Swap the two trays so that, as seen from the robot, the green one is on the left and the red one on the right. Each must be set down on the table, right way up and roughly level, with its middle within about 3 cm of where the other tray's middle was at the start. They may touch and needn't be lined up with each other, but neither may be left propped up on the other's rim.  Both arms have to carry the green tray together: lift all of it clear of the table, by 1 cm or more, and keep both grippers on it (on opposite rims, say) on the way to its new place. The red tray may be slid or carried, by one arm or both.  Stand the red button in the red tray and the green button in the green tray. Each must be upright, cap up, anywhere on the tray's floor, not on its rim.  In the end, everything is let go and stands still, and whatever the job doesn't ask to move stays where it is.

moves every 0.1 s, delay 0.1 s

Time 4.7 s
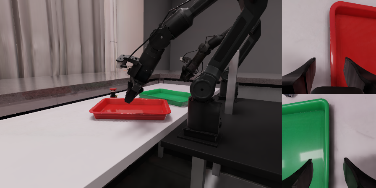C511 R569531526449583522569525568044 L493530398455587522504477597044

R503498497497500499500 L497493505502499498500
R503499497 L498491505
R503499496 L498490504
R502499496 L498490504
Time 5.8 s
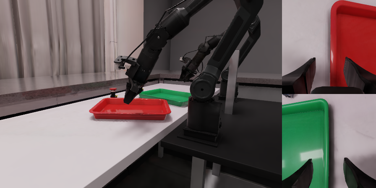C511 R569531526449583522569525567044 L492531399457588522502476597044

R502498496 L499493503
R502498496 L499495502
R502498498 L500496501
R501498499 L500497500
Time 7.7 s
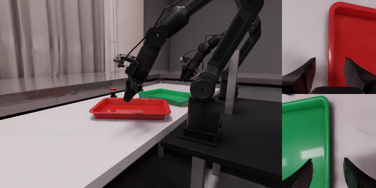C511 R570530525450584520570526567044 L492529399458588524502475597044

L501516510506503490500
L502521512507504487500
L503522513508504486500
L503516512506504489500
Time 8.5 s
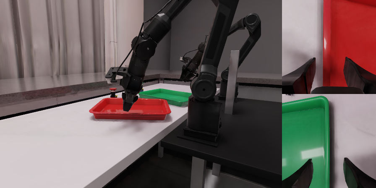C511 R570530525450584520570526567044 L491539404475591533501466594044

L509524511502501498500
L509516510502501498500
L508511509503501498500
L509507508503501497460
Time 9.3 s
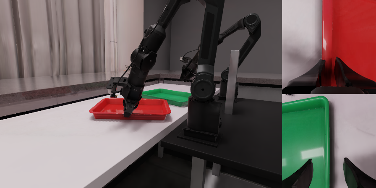C511 R570530525450584520570526567044 L491547406473591533501466594016

L510503506502502497484
L508492507503501497490
L506482509505501497490
L503467500504498498490
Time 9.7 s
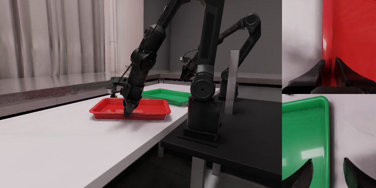C511 R570530525450584520570526567044 L491547406473591533501466594016

L500455493504495499490
L499465478503490498490
L501482467503486496490
L503494468503486496490
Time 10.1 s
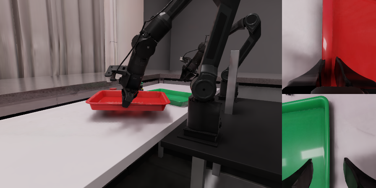C511 R570530525450584520570526567044 L489537402471590532495465594016

L500497467503485497490
L498498466503485497490
L498499470503487498490
L496497470503486499490
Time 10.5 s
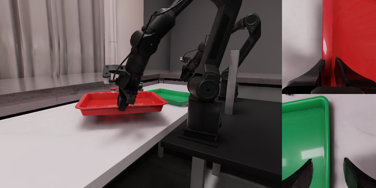C511 R570530525450584520570526567044 L487536389467591526478466591016

L493496469504485499490
L493496473504486499490
L490496471504485500490
L489495469504484500490
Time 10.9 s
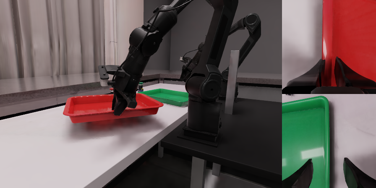C511 R570530525450584520570526567044 L485536377463591520463466587016

L490495472504485500490
L488495471504485501490
L487495469503484501490
L487495472503485501490
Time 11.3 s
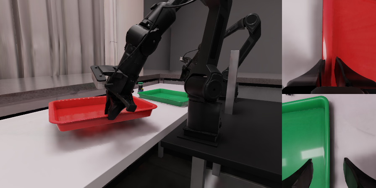C511 R570530525450584520570526567044 L482536366460591514450466580016

L486495471502484502490
L488496471502484501490
L490496474501486501490
L491496478501487501490
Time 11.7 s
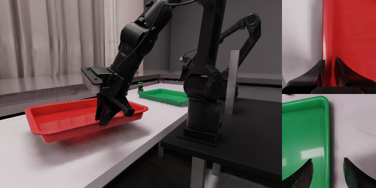C511 R570530525450584520570526567044 L479536355459591507438466571016

L491495482501489501490
L492495485501490501490
L492494487501492502490
L493494489501493502490
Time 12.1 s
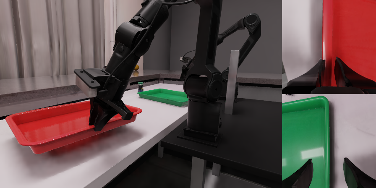C511 R570530525450584520570526567044 L477537349459591503430467564016

L494494491501494502490
L494494491501494502490
L494495491500494502490
L494495491500494501490
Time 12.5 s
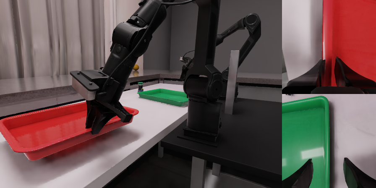C511 R570530525450584520570526567044 L476538347460592501427467560016

L495494493500495502490
L495493496500497502490
L496492498500498503490
L496492499500498503490
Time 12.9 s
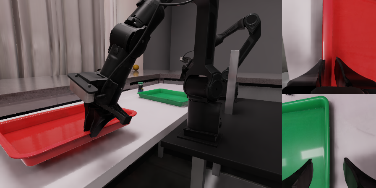C511 R570530525450584520570526567044 L476539345461592500425468558016

L496492499500498503490
L496491499500498503490
L496492499500498503490
L496492499500498503490
L496492499500498503490
L496492499500499503490
L496492499
L497492500
L496492500
L496492500
L496492500
L497492500
L496492500
L497493500
L497493500
L497493500
L497493500
L497494500
L498494500
L498494501
L498494500
L498494500
L498494501
L498494501
L498502502502498502490
L499510503503498503490
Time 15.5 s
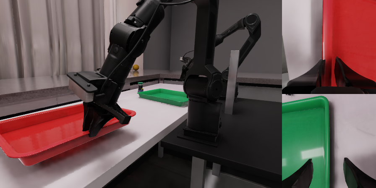C511 R570530525450584520570526567044 L475538344460592499425468558016

L499518504504498503490
L501524506504498502490
L501521506504499501490
L501516506503500501490
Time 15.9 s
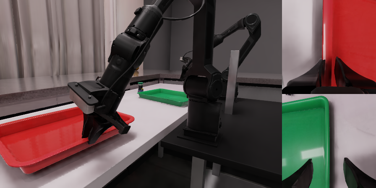C511 R570530525450584520570526567044 L474544345458591501425464556016

L501510506
L501507507
L502503507503501500530
L503502508503501500530
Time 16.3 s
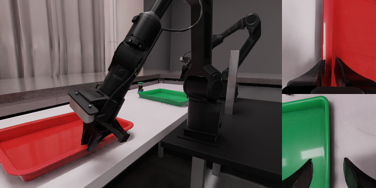C511 R570530525450584520570526567044 L474547344457590500425464556019

L504498508503501500523
L503495507503502500500
L505489505502502500500
L507483502
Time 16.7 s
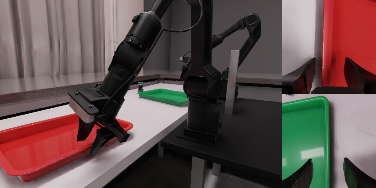C511 R570530525450584520570526567044 L473546344456590499424463554045

L512472503501503499500
L517465505501504498500
L517470507502504498500
L519483521502509497500
